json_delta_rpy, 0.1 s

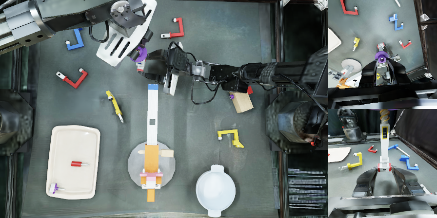R 171 28 65, 18 95 -27, 98 -18 1, 39. L 169 35 201, 1 -4 -100, 84 -54 3, 23. Camera -3 -2 699, 7 -5 -100, 0 -100 5

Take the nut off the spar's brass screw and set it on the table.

{"right": {"grip": 0.00}, "left": {"position": {"x": 0.4, "y": -0.4, "z": -0.1}, "rotation": {"roll": -0.2, "pitch": 0.5, "yaw": 10.3}, "grip": 0.00}}
